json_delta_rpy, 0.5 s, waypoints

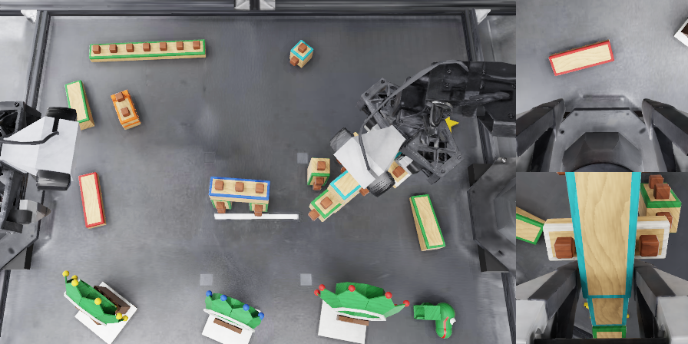R 80 -204 141, 1 -3 -100, 77 64 -1, 31. L -1 276 213, -1 -13 -99, -100 0 1, 56. Camera -156 -1 806, 29 0 -96, 0 -100 0

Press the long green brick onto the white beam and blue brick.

{"right": {"position": {"x": 14.0, "y": 9.4, "z": -9.6}, "rotation": {"roll": 0.5, "pitch": 0.5, "yaw": -0.5}, "grip": 0.00}, "left": {"grip": 1.00}}
